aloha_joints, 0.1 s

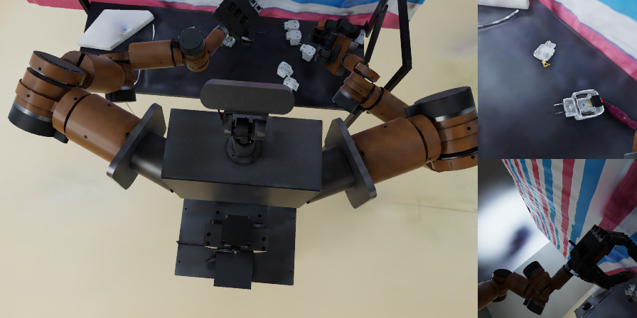R joints 115 -86 50 103 -13 -83 -11, 514 -220 208, 35 86 37, -15 -34 93, 18, tips -96 -82 141, -83 -96 141, -59 -112 139, -37 -90 43, -19 -109 36. L joints -118 -92 147 -83 -113 -50 123, 580 45 126, 30 16 -94, 95 2 30, 42, tips -98 76 147, -98 119 152, -73 135 149, -36 90 43, -19 109 34. Camera -296 -2 1281, 27 1 -96, 8 -100 1
[-2.065, -1.605, 2.560, -1.445, -1.978, -0.876, 2.155, 0.28, -0.098, 0.076, 0.147, -0.098, 0.119, 0.152, -0.073, 0.135, 0.149, -0.036, 0.090, 0.043, -0.019, 0.109, 0.034, 2.000, -1.494, 0.879, 1.794, -0.231, -1.456, -0.198, 0.12, -0.096, -0.082, 0.141, -0.083, -0.096, 0.141, -0.059, -0.112, 0.139, -0.037, -0.090, 0.043, -0.019, -0.109, 0.036]

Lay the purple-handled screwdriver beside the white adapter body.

done
